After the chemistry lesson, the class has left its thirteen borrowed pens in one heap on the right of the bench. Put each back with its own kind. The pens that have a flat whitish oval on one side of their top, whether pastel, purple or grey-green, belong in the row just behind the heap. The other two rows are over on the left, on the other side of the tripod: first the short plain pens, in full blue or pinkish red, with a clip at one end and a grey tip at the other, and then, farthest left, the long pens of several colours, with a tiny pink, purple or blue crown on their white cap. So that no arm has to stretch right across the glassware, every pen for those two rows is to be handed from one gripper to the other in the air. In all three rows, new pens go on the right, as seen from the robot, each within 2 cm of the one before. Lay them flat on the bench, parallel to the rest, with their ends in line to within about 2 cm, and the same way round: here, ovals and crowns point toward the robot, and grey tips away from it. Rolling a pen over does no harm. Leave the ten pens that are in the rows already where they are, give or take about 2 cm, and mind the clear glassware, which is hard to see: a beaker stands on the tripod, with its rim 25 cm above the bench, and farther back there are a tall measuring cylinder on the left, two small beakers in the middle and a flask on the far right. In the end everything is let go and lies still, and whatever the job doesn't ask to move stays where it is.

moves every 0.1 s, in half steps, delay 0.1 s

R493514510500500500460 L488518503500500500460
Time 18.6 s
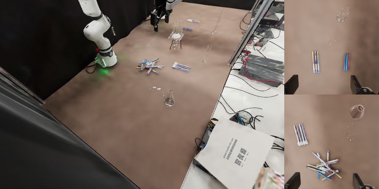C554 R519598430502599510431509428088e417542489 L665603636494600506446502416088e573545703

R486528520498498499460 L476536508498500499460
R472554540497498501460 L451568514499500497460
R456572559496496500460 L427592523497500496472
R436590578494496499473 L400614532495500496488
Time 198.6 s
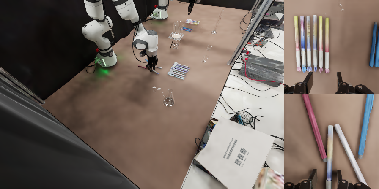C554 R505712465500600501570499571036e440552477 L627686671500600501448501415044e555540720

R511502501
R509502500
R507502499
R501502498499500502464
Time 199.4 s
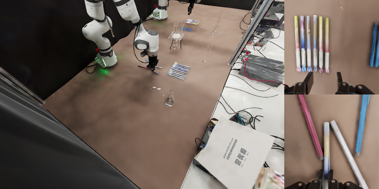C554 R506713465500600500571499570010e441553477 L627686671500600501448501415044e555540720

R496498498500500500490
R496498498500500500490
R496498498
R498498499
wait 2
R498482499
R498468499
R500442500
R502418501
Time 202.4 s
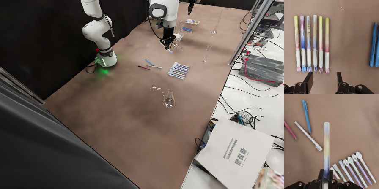C554 R536663474500600500589500546010e429545491 L627686671500600501448501415044e555540720

hold
hold
hold
hold
R494496513504510497490 L487490485496500503500
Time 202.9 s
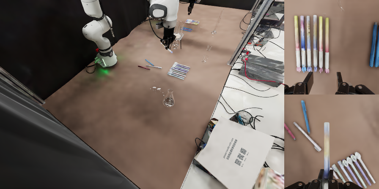C554 R536663474500600500589500546010e430545491 L627686671500600501448501415044e555540720

R491494524506522496490 L476482471494500504500
R484488548512546494490 L452464442488500507500
R475484566515564492490 L433446417483500512500
R465480583518582491490 L412426396477502516500
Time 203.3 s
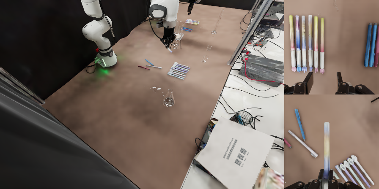C554 R537663481502600509595495531010e428545492 L623685666498600497449496414044e553541721

R452478590520592492490 L400412384474504517500
R444476593521598497490 L392406378473504516500
R443476590522600500490 L390404378473504516500
R445476587525600503490 L390406378472502517500
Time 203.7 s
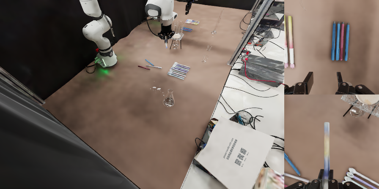C554 R535660498510597523599493485010e422543498 L610674648490598484449481416044e549541727

R450478587529600505490 L391408381473502518500
R453480584531600510490 L391408379473500518500
R454482582532600513490 L391410379475500519500
R459482582534598516490 L390410378475500519500
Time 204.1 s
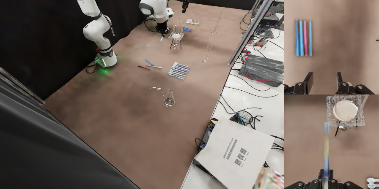C554 R531656515519591536580507440010e414541504 L596663630482594471450466421044e547542732

R461484581537596520490 L390410378474500521500
R466484581540594523490 L390410378474500521500
R469484578541592526490 L391410379475500519500
R475484579543590530490 L392412378475500519500
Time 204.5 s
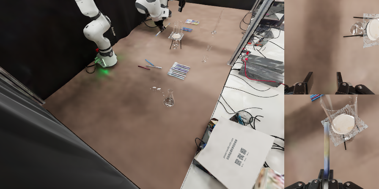C554 R530653532527584548544533417010e408541509 L580651612473587459453451427044e548542733

R480486579544588532490 L396414375473500518500
R483486578547584536490 L397418373475498519500
R485486577548582539490 L400424370476500517500
R492480581548576539490 L402430367477500516500
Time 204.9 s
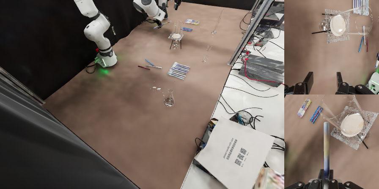C554 R530649549534574558501562421010e405541511 L565638595466578447458437434044e550542732

R500474584547572540490 L402434362477502516500
R510462576535556532490 L407456365480502515500
R524450569525540523490 L413478367483504512500
R530450548512526512490 L429514384489502508500
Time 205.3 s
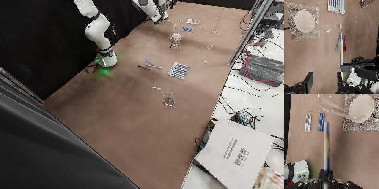C554 R530644564538567564470574440010e404541512 L551629578460568439463427442044e551541724

R531458533505518507490 L443542397494502504500
R523480509500512504490 L456552415
R514498493498510504490 L464548427
R508510484496508505490 L469536439
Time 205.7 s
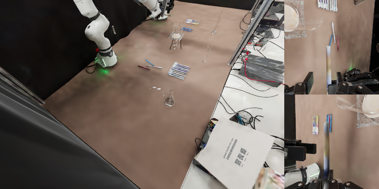C554 R534637570541564565467577445010e404541513 L544635568459567438464426444044e552541711

R506514483494508504490 L472526447
R506514483494508504490 L477512460
R506514483494506504490 L481504471
R502512486496504505490 L486498478
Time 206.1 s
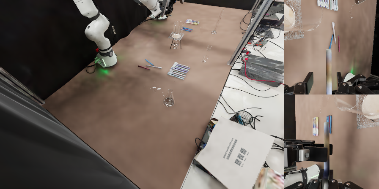C554 R534638569542565564465576445010e404541512 L542639563459567438463426444044e552541704

R500510491 L486494482
R501504494 L488494483
R500502496 L487496485
L489498486
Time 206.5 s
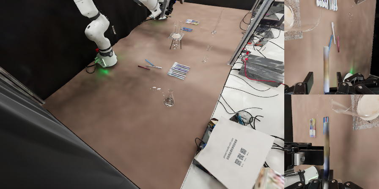C554 R534639568541566562463575445010e405541512 L542639562459566438464425444044e552542703

L492502489
L497502492
L500502496
hold
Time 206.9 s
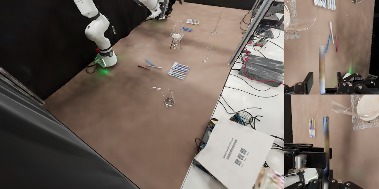C554 R534639568541567562463575445010e405541512 L541639561459566437464425445044e552542702

hold
L501498503
L501498503
L501498503
L501498503
L501498503
L501498503
L501498503
L501498503
L501498503
L501498503
L501498503
L501498503
L501498503
L501498503500500500460
L501498503500500500460
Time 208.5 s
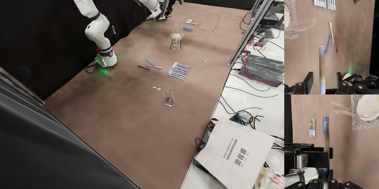C554 R534639568541566562463575445010e405541512 L541639561459566437464425445043e552542702

L501498503500500500460
L501498503500500500472
L497494501500500500488
L497494501500500500490
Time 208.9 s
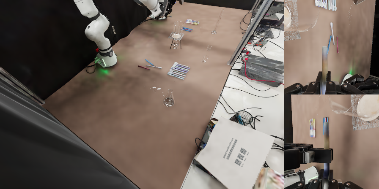C554 R535639568541566562463575445010e405541512 L541640561459566437464425444010e552542702

L497494501500500500490
L497494501500500500490
L497494501
L497494501
L497494501
L497494501
L497494501
L497494501
R497500501498500499522 L497494501
R497502501498500499522 L497494501
R497502501500500500522 L497496501
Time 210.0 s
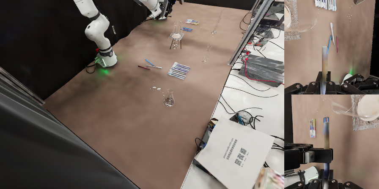C554 R535638568541566563463575445019e405541512 L541639561459566437464425445010e552542702

R497502501500500500513
L503514504
R499502497 L505524503
L505524503
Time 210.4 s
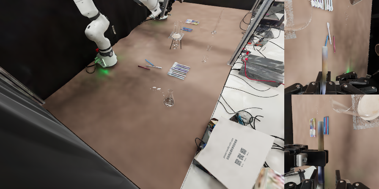C554 R534639568541566563463575445032e405541512 L540636561459565436464424445010e552542704

L505522503
L505518498
L504512495
L505508494
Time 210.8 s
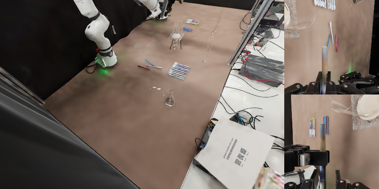C554 R534639568541566563463575445032e405541512 L540638562459566437464425444010e552542703

R493486486 L503502493
R484472473 L503498493
R476476440494502508500 L514494509
R465480410488502516500 L525490527
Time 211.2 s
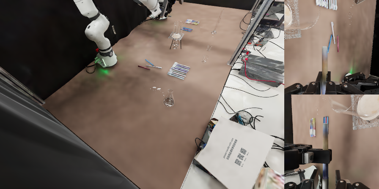C554 R534638566540567563463574444032e403541512 L541639562459567438464426444010e552542703

R470524386476506533500 L549498559503502499490
R477566376468508544500 L569506593506502496490
R484600375464510552500 L588522622512502493490
R491616380463512553500 L597534640518502491490
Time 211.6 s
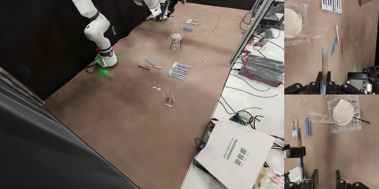C554 R529644548527583549450556434032e403541512 L552643568462570440461429441010e553541706

R492622387468512549500 L600542648520500490490
R493620395470512543500 L598546647523500489490
R487614398475514534500 L596550641523498489490
R478608398475514528500 L594550638523498489490
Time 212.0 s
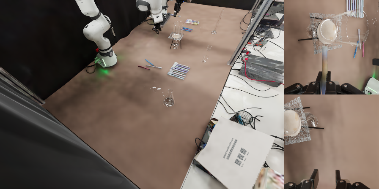C554 R523663528508595530435528429032e412541508 L570652586468580450456440433010e554541713

R467604398475514519500 L595552634523498489490
R454604396473516514500 L594552632523500489490
R440604394474516508500 L595552630524500487490
R431602394473516505500 L594552629524498487490
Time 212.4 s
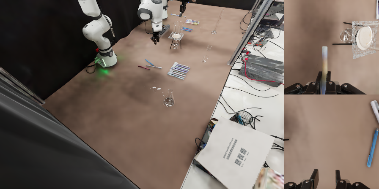C554 R516679512500599516428511431032e419542503 L588662604475589461452454425010e555540716

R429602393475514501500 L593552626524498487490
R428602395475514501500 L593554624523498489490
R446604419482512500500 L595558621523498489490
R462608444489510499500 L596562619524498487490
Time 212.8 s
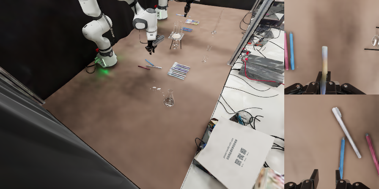C554 R504693494498600501424499435032e423543498 L605671622483595473449468420010e556541716

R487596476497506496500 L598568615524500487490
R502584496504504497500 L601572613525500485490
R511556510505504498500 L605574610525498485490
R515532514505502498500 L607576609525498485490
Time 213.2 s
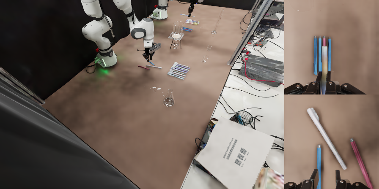C554 R499705489498600498423498437032e430546490 L621680640491598485448483417010e560541713

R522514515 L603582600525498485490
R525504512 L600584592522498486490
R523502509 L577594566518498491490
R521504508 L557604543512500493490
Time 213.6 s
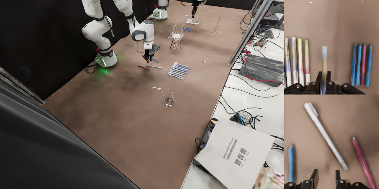C554 R500706490498600499423498437032e433547488 L636692656498600497448497415010e569544706

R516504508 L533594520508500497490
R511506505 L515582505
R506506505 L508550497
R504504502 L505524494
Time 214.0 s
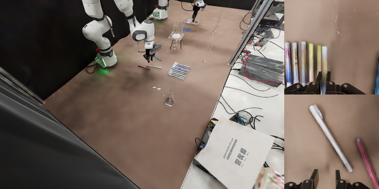C554 R502707491499600500422499437032e434547488 L640705660500600502448501414010e578548697

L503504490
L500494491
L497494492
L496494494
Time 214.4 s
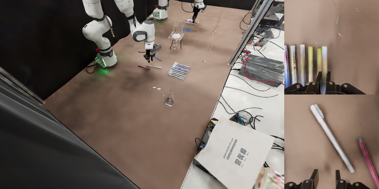C554 R502707491499600500422500437032e435548487 L641706659500600502448502415010e580549695

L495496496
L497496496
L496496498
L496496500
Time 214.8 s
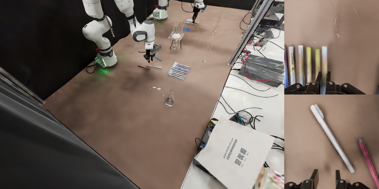C554 R502707491499600500422500437032e435548487 L641706659499600501448500415010e580549695

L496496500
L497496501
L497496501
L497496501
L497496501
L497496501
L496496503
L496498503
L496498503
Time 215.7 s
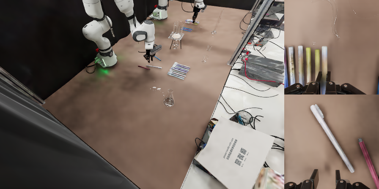C554 R502707491499600500422500437032e435548487 L641705658500600500448500415010e580549695

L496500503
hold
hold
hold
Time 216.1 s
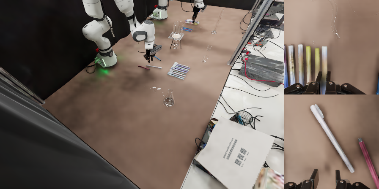C554 R502707491499600500422500437032e435548487 L640705659499600501448500415010e580549696

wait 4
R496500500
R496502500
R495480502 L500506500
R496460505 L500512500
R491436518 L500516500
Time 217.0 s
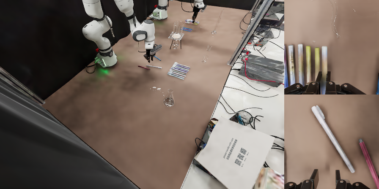C554 R503706492500600501422500437032e432547490 L640705659499600500448500415010e580549696

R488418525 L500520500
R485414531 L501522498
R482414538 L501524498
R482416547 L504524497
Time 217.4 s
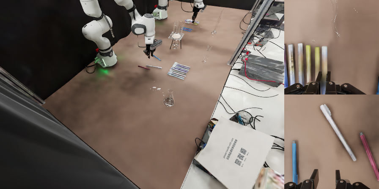C554 R502695497499600501422500437032e423543499 L640706659500600500448500415010e580549696

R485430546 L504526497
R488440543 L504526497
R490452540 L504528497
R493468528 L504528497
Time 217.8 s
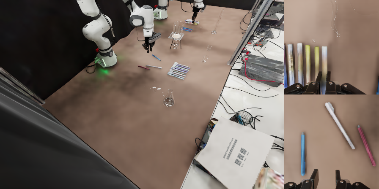C554 R501685502500600498422498437032e412541509 L639706659500600500448500415010e580549696

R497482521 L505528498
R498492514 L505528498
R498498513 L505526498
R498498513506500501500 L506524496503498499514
